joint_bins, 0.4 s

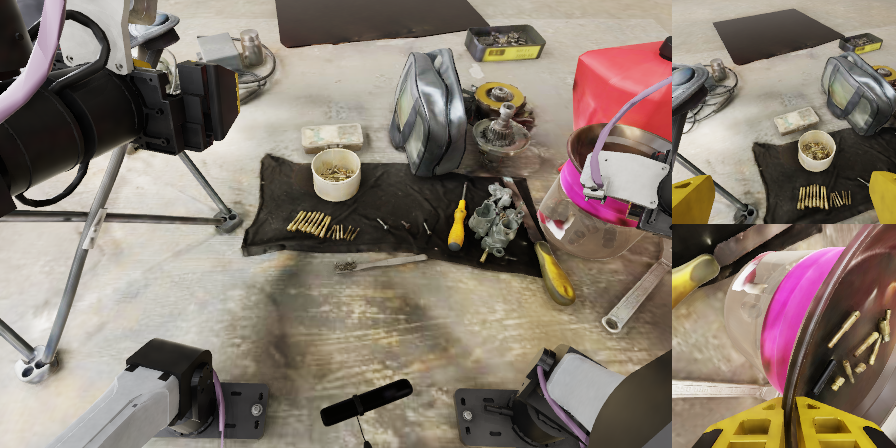R joints -38 60 53 -48 -11 -104, 235 -373 186, 56 -20 -80, 75 -29 60, 4. L joints -11 37 68 -50 3 1, 207 181 380, 92 -23 -32, -25 -97 0, 79. Camera -106 25 567, 61 3 -79, 3 -100 -1

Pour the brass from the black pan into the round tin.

183 102 120 111 150 154 0 128 128 128 128 128 128 217
